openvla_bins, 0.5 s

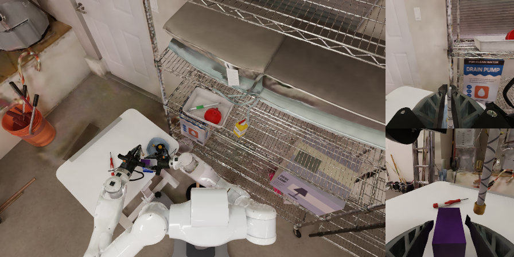R -269 197 1278, -97 4 23, 8 -87 49, 49. L -282 103 1199, 34 -71 62, 94 32 -14, 8. Camera 1297, -1 -49 -87

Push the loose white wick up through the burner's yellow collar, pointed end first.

167 126 120 128 128 128 144 141 121 128 126 135 136 0
